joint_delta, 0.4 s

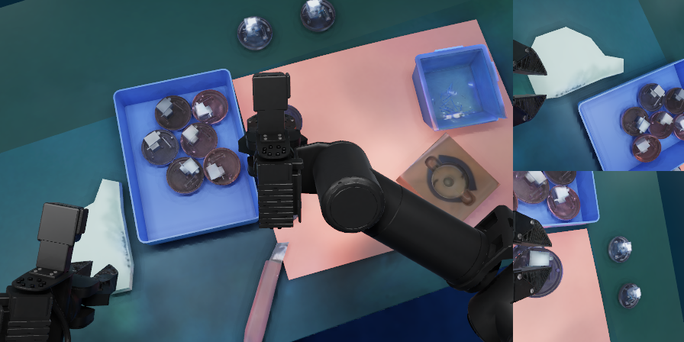R joints -41 -22 55 -110 -101 34 -89, 479 -6 116, 62 2 -78, 4 -100 1, 26. L joints -36 104 -54 -158 129 28 56, 236 249 141, 33 -6 -94, -17 -98 0, 25. Camera 148 18 1046, 26 0 -97, 1 -100 0

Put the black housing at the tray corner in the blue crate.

R326519821418433262491474 L500500500500500500500501
